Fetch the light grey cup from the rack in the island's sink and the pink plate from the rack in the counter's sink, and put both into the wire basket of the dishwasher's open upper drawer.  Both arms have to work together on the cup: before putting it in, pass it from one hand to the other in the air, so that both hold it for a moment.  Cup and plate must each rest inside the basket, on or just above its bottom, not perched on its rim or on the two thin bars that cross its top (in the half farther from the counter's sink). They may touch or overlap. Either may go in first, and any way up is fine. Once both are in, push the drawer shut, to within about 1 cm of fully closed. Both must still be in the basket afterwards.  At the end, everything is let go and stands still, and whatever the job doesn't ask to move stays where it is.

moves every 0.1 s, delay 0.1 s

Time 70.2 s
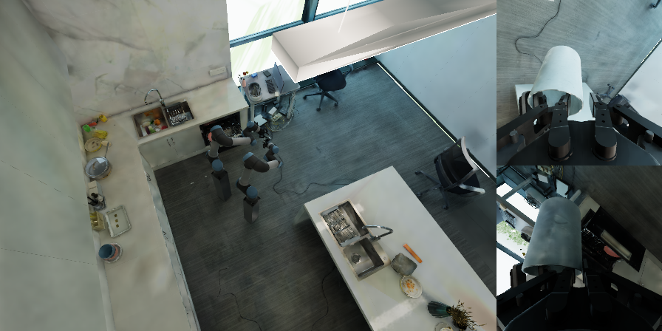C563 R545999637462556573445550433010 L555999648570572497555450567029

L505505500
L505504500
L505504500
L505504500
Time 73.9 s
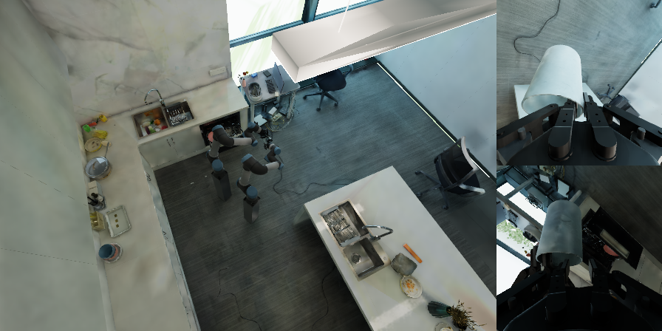C563 R550999629462556574445551433031 L558999648570572497555450567009

R504495491
R502498494
R501499497
R500500498
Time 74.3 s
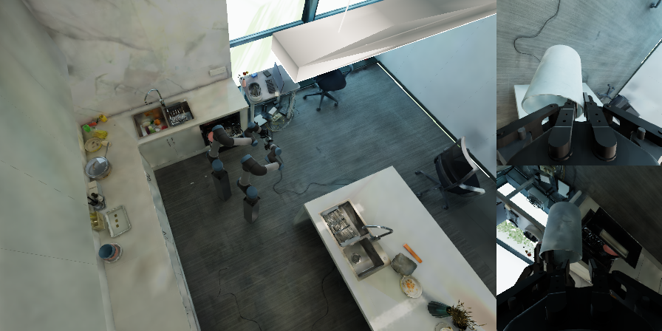C563 R551999627462556574445551433031 L558999648570572497555450567009

hold
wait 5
L496502506500499500491
L486511525498495502491
L468523553496490504491
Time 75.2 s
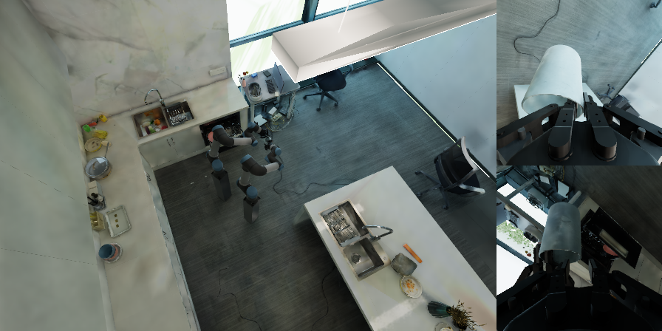C563 R550999626462556574445550433031 L558999648570572497555450567009

L445539586493484506491
L417555616490478508491
L427548599491481507491
L403558613489477507491
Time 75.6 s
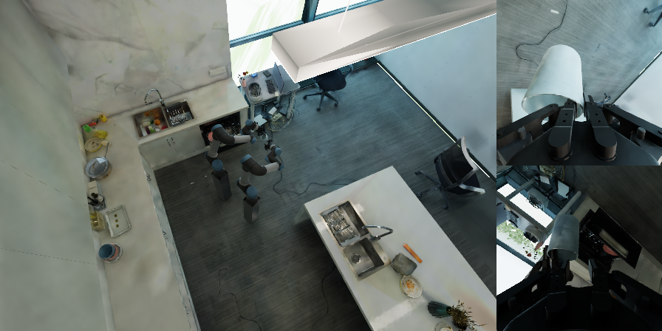C563 R551999626462556574445550433031 L547999666567575501549455575009

L424544583491483505491
L395556599488478506491
L416544574491483504491
L382558590487477505491
